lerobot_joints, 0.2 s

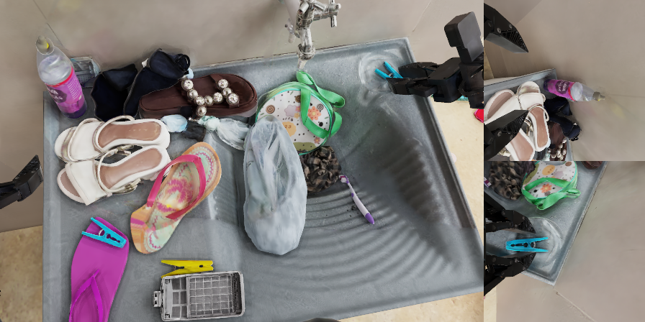R joints 104 -114 -75 -64 -74 8 28, 580 -451 20, 59 34 -74, 50 -87 0, 37. L joints -2 10 18 -136 -29 72 -61, 481 336 135, 79 -21 -57, -26 -97 -1, 103. Camera 155 -17 769, 36 -6 -93, -18 -98 0
{"right_j1.pos": 103.6, "right_j2.pos": -114.5, "right_j3.pos": -74.9, "right_j4.pos": -64.5, "right_j5.pos": -74.3, "right_j6.pos": 7.9, "right_j7.pos": 27.7, "right_grip.pos": 36, "left_j1.pos": -2.4, "left_j2.pos": 10.1, "left_j3.pos": 17.6, "left_j4.pos": -136.0, "left_j5.pos": -29.4, "left_j6.pos": 71.9, "left_j7.pos": -60.6, "left_grip.pos": 100}

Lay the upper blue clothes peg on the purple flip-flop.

{"right_j1.pos": 103.7, "right_j2.pos": -114.4, "right_j3.pos": -74.9, "right_j4.pos": -64.2, "right_j5.pos": -74.3, "right_j6.pos": 7.4, "right_j7.pos": 28.0, "right_grip.pos": 37, "left_j1.pos": -2.4, "left_j2.pos": 10.1, "left_j3.pos": 17.6, "left_j4.pos": -136.0, "left_j5.pos": -29.4, "left_j6.pos": 71.9, "left_j7.pos": -60.6, "left_grip.pos": 100}
